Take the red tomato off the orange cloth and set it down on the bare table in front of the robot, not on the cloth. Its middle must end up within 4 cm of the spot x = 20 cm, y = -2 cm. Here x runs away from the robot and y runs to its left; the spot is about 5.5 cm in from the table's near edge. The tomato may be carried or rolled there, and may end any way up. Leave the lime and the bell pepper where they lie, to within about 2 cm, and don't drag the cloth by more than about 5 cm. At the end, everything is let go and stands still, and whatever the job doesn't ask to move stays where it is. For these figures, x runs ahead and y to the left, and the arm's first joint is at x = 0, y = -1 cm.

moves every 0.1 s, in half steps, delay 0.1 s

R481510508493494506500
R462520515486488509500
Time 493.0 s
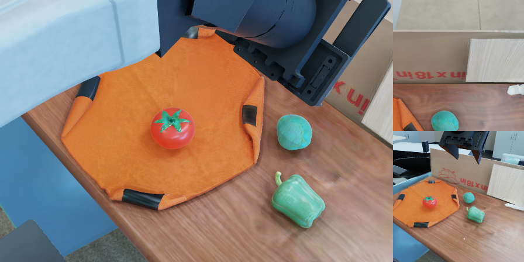C554 R529599336554567551568500427074

R441536522475482516500
R425554523464478523500
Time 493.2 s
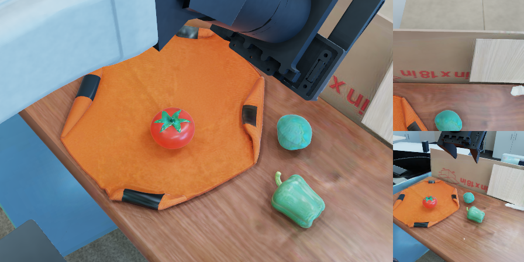C554 R525599339551569552572499431074

R441552510468484520500
R441558501464484521500
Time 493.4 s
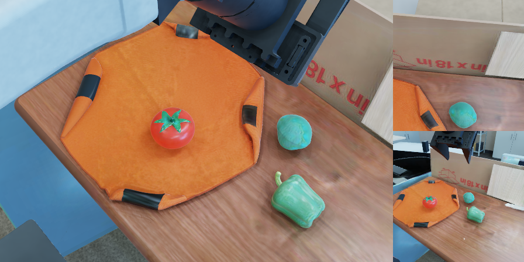C554 R520603343543575550577498436074

R438558500462484521500
R449546500467486518500
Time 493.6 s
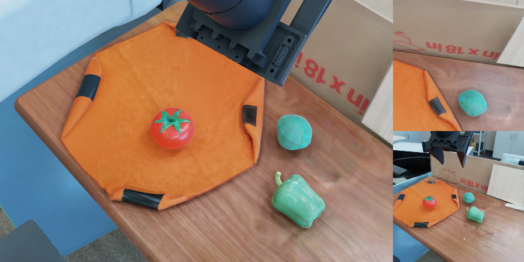C554 R516606343538580546579497439074

R441554503468484520500
R438558500464482521500
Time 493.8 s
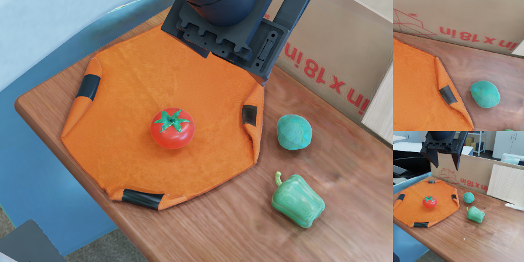C554 R512609345533584543583497444074

R449548500469486517500
R446556504467482518500
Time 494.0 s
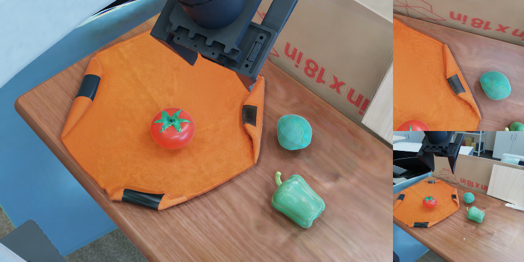C554 R508613347526589538586496449074

R445558500465482518500
R453548501471484517500
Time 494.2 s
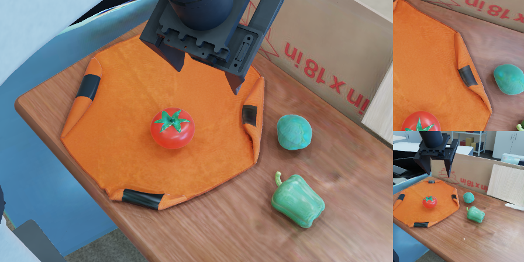C554 R504617348522592533588496453074

R453550501471484517500
R460546497475486516500
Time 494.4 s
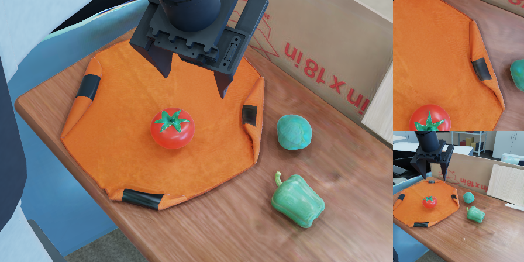C554 R501621348518594528590496457074

R463542498476486514500
R463540498478486513500
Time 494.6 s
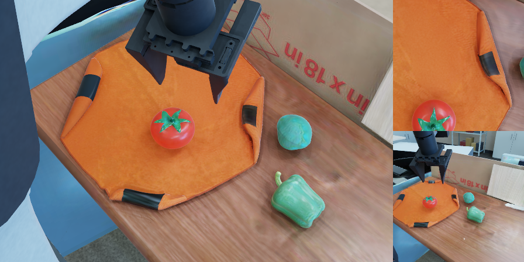C554 R499624349514596524591496459074

R470528497482488512500
R476522495486490509500
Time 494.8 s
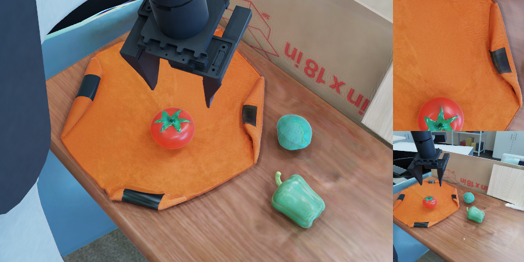C554 R497626349511597520592497462074

R481520496488490509500
R478522495486490509500
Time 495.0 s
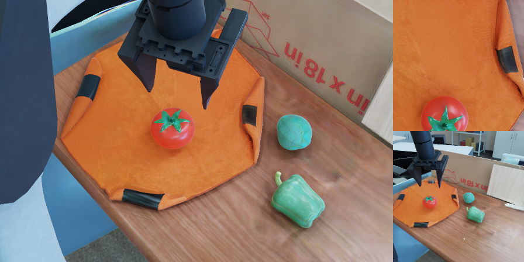C554 R497627350510598519593497463074

R479524497486490509500
R478524495486490509500
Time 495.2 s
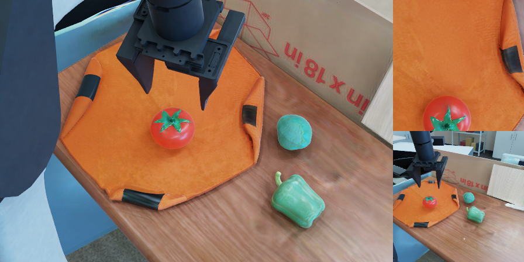C554 R496628350509598517593498465074

R478524495486490509500
R482518494488492509500
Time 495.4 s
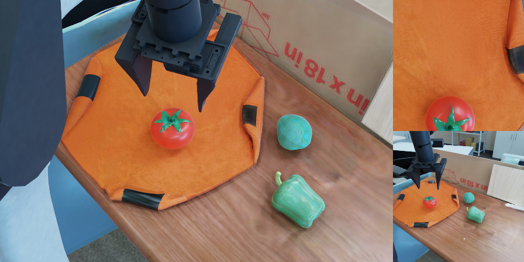C554 R495630350507599515594498466074

R484514493489494507500
R488510493493496506500
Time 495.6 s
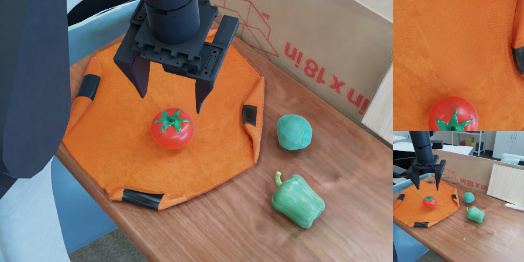C554 R495630351506599514594499467074

R488506493493496506500
R488506493493496506500
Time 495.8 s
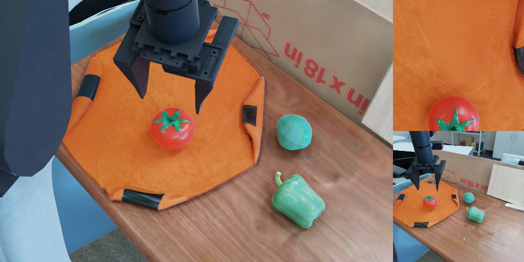C554 R494630351506599514594499467074

R490506492493496504500
R490508494495496503500
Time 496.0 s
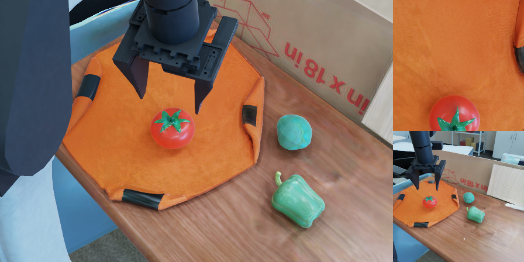C554 R494630350505599513595499467074

R492506494
R497504497
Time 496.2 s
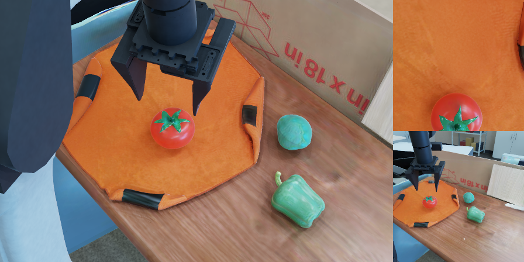C554 R493631350504599512595500468074

R499502496
hold
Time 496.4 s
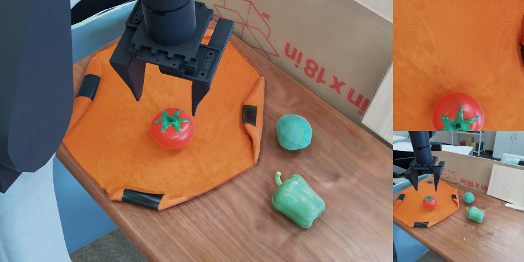C554 R493631350504599512595500469074

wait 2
R502522501
R503542503
R504564507
